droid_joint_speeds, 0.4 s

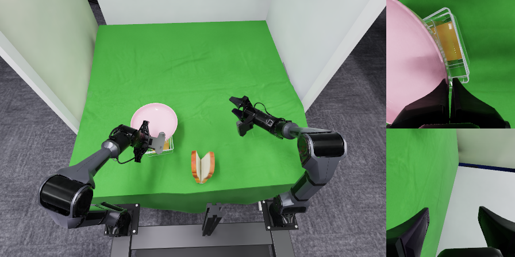R joints 0 100 -41 -56 -52 -67, 415 -167 193, 73 64 -26, 12 25 96, 64. L joints -20 81 -44 5 37 78, 284 204 131, 36 -9 -93, -90 23 -37, 5. Camera -140 28 933, 52 -2 -86, -5 -100 -1

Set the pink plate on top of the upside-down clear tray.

[0.00, 0.00, 0.00, 0.00, 0.00, 0.00, 0.36, 0.01, 0.00, 0.00, -0.02, 0.00, 0.00, 1.00]
